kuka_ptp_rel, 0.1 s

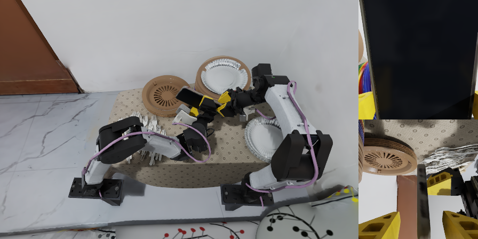R joints 2 84 74 -65 -47 111, 291 -180 538, 15 74 -65, -98 21 1, 40. L joints -72 121 70 63 -71 -56, 297 -100 537, 100 -1 6, -6 -39 92, 86. Camera -172 -28 1167, 53 1 -85, 4 -100 1

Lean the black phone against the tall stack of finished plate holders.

R: PTP_REL {A1 0.01, A2 -0.05, A3 0.01, A4 -0.04, A5 -0.05, A6 0.01}
R: GRIP(35.4)
L: GRIP(66.2)
